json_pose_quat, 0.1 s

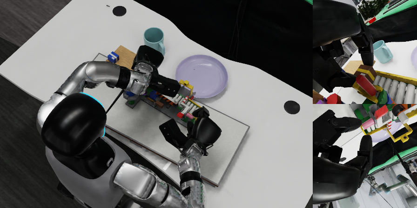R 340 -119 141, 45 60 -66, 84 -3 54, 18, tips -9 71 130, -7 99 128, -48 45 62. L 396 94 164, 0 33 -94, -100 2 1, 27, tips 5 -71 131, 6 -102 130, -40 -46 63. Camera -286 -384 1383, 42 27 -86, 55 -84 0
{"right": {"position": [0.340, -0.119, 0.141], "rotation": [0.023, -0.589, -0.695, -0.411], "gripper": 0.018, "thumb": [-0.009, 0.071, 0.130], "index": [-0.007, 0.099, 0.128], "middle": [-0.048, 0.045, 0.062]}, "left": {"position": [0.396, 0.094, 0.164], "rotation": [0.118, -0.688, 0.706, 0.120], "gripper": 0.027, "thumb": [0.005, -0.071, 0.131], "index": [0.006, -0.102, 0.130], "middle": [-0.040, -0.046, 0.063]}}

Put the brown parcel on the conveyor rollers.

{"right": {"rotation": [0.023, -0.589, -0.696, -0.411], "gripper": 0.024, "thumb": [-0.009, 0.072, 0.130], "index": [-0.007, 0.098, 0.128]}, "left": {"position": [0.397, 0.092, 0.165], "rotation": [0.126, -0.687, 0.705, 0.123], "gripper": 0.000}}
